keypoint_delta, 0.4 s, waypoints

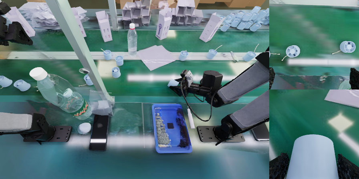R 236 526 358, -70 45 55, 62 1 78, 60. L -438 250 360, 2 90 44, 100 -2 0, 94. Camera 556, 0 85 52, 100 0 0

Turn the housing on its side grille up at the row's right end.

R500501500534501542467499458 L500500500
